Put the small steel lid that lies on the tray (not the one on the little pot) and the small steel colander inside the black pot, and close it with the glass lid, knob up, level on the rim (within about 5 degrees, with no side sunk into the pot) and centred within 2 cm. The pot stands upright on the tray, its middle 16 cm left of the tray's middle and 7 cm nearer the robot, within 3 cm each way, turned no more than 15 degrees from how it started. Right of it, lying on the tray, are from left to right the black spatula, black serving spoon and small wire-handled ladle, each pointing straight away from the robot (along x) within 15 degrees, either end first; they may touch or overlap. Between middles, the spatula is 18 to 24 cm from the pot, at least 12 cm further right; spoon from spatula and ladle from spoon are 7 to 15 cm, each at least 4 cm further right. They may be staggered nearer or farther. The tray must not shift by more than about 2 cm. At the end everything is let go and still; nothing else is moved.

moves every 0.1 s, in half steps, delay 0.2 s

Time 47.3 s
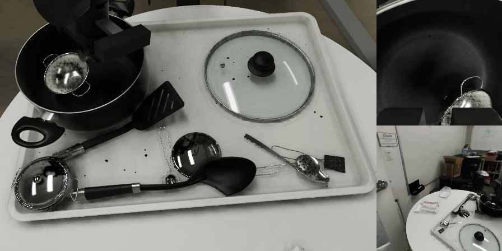C563 R443618351483596479432473432004

R500524512
R500520512506502501496
R500516512506502501496
R500514512506502501496
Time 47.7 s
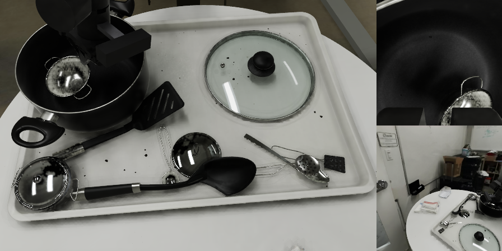C563 R443620351483596479432473432004

R500512512
R498512511
R499510509
R500508507
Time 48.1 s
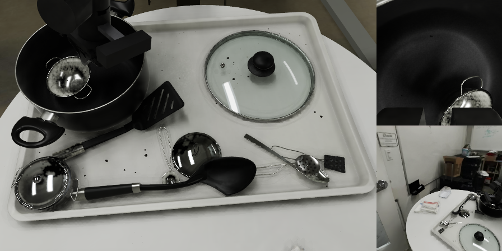C563 R443621351483596480432473432004

hold
hold
hold
hold
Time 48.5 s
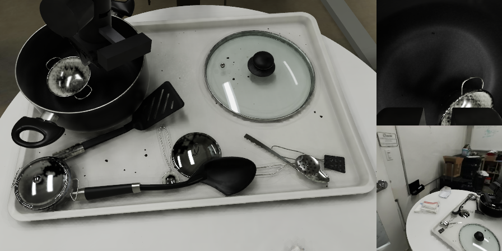C563 R443621352482596481432473432004

R503500502
hold
hold
hold
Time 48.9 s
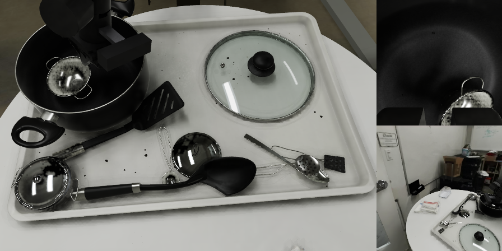C563 R443621352482597481432474432004

hold
R503500499501498498522
R503500499501498498522
R503500499499498497520
hold
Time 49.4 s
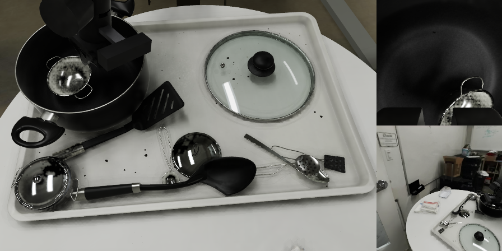C563 R443621352482597482432475432026

hold
hold
R499490497
R498482499
R498456499
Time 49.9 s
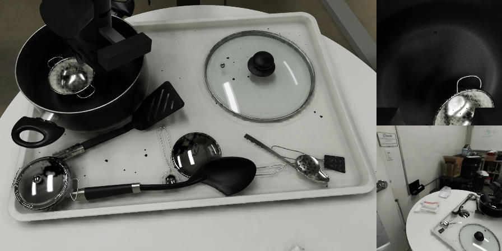C563 R443621352483597482432475431027

R497432501
R498398499
R496366495
R499350486490502501500
